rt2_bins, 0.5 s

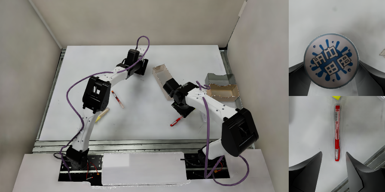R 234 -207 92, 27 -36 -89, -79 -61 0, 43. L 582 14 28, 72 -34 -60, -44 -90 -2, 64. Camera -158 -5 929, 50 -1 -86, -2 -100 0

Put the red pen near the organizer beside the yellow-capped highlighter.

0 127 124 80 127 130 124 117 128 128 128 128 128 128 103
